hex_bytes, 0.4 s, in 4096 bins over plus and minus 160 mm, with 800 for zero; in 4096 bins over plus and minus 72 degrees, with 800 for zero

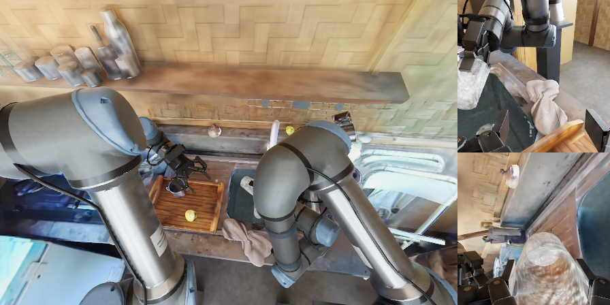R 70 741 349, -66 33 67, 37 92 -10, 61. L -133 699 340, 71 33 -62, -67 4 -74, 76. Camera 1055, -4 82 58, 100 4 0

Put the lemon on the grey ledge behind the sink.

91AC2A7FF52C7676A3C4F535BCB7E086254F77921A
